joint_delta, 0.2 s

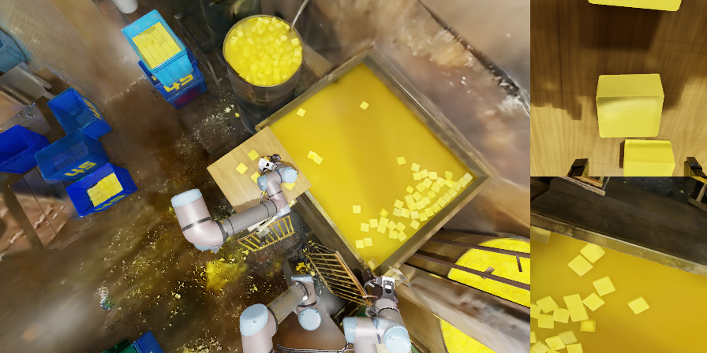R joints 44 -127 110 -94 -69 -40, 375 -409 1071, 49 0 -87, 2 100 1, 88. L joints 59 -75 103 -104 -55 -112, 575 339 804, 13 60 -79, -98 21 0, 66. Camera 323 160 2077, 13 9 -99, 57 -82 0

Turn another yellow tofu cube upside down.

L492511506500521484501
